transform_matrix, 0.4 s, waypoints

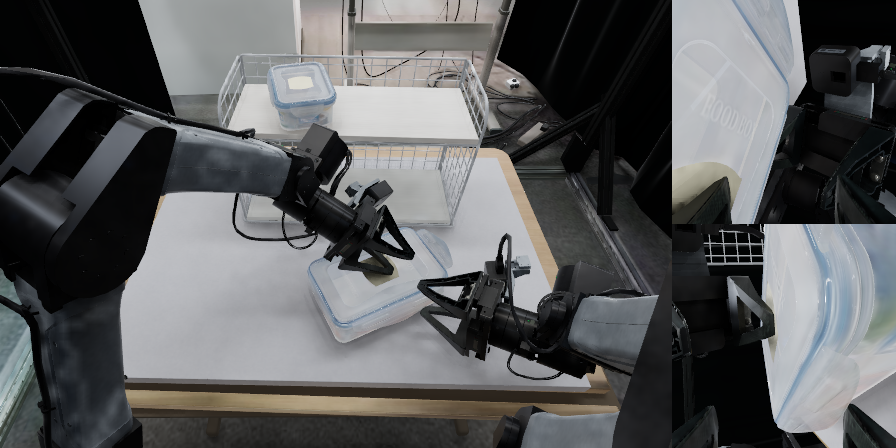R 212 -156 81, 50 84 -21, -9 -19 -98, 61. L 268 -109 100, -31 -84 -45, -15 -42 90, 53. Camera -72 -27 565, 66 1 -75, 1 -100 0
right matrix: 0.863 -0.090 0.497 0.212 -0.505 -0.194 0.841 -0.156 0.021 -0.977 -0.213 0.081; gripper: 0.061
left matrix: 0.937 -0.152 -0.313 0.268 -0.348 -0.418 -0.839 -0.109 -0.004 0.896 -0.445 0.100; gripper: 0.053

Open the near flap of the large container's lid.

right matrix: 0.807 -0.143 0.572 0.186 -0.590 -0.169 0.790 -0.158 -0.016 -0.975 -0.221 0.097
left matrix: 0.945 -0.125 -0.304 0.264 -0.324 -0.508 -0.798 -0.101 -0.055 0.852 -0.521 0.071; gripper: 0.054
